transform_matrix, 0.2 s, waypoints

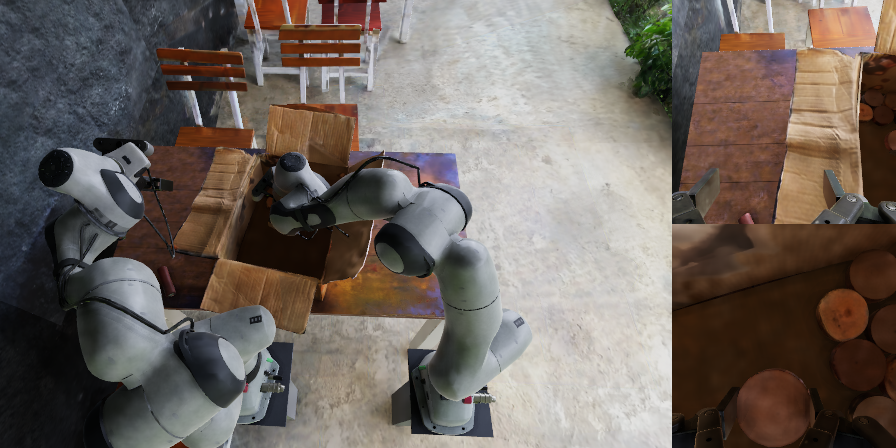R 469 234 92, 9 21 -97, 90 -43 -1, 60. L 379 526 389, 49 -1 -87, -2 -100 0, 87. Camera -188 20 1242, 49 2 -87, 5 -100 0
right matrix: 0.425 0.901 0.088 0.469 0.877 -0.433 0.207 0.234 0.225 -0.011 -0.974 0.092; gripper: 0.060
left matrix: 0.870 -0.023 0.493 0.379 -0.020 -1.000 -0.012 0.526 0.493 0.000 -0.870 0.389; gripper: 0.087

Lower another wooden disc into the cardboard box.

right matrix: 0.444 0.890 0.105 0.479 0.867 -0.456 0.198 0.254 0.224 0.003 -0.975 0.057; gripper: 0.040
